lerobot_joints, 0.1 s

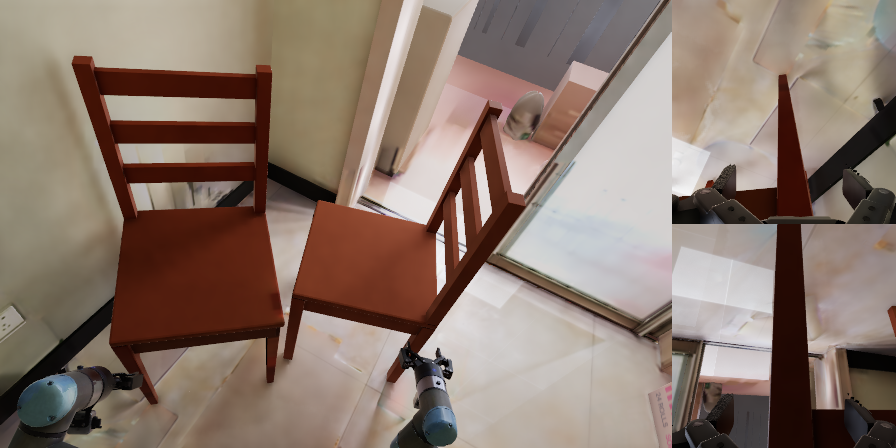R joints 41 -113 136 -170 -59 -19, 496 -457 361, 86 -18 -47, 21 98 0, 87. L joints 72 -126 113 -105 -83 -16, 379 353 409, 47 -2 -88, 1 100 -2, 88. Camera -10 8 1447, 66 -15 -74, -5 -99 16
{"right_j1.pos": 41.4, "right_j2.pos": -112.7, "right_j3.pos": 135.6, "right_j4.pos": -170.1, "right_j5.pos": -58.6, "right_j6.pos": -18.5, "right_grip.pos": 100, "left_j1.pos": 71.7, "left_j2.pos": -125.7, "left_j3.pos": 112.6, "left_j4.pos": -104.7, "left_j5.pos": -83.3, "left_j6.pos": -15.5, "left_grip.pos": 100}

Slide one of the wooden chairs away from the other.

{"right_j1.pos": 42.2, "right_j2.pos": -111.1, "right_j3.pos": 135.4, "right_j4.pos": -171.8, "right_j5.pos": -59.2, "right_j6.pos": -18.1, "right_grip.pos": 90, "left_j1.pos": 71.7, "left_j2.pos": -125.7, "left_j3.pos": 112.6, "left_j4.pos": -104.7, "left_j5.pos": -83.3, "left_j6.pos": -15.5, "left_grip.pos": 100}
